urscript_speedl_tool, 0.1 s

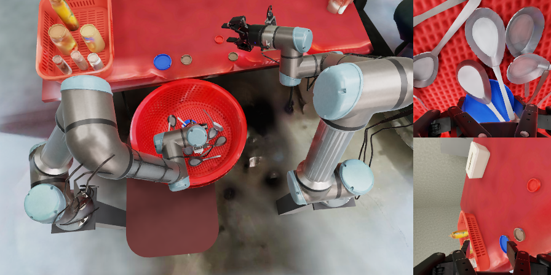R 73 883 748, -77 44 46, 34 90 -28, 58. L -85 1219 490, -15 87 46, -96 -2 -28, 74. Camera 1116, -1 94 34, 100 1 0

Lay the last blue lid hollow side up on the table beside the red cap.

speedl(in_tool([0.000, 0.000, 0.000, -0.03, 0.00, -0.02]), a=5) # right
rq_move(85) # right
speedl(in_tool([-0.045, -0.001, 0.018, 0.00, -0.44, 0.00]), a=5) # left
rq_move(159) # left
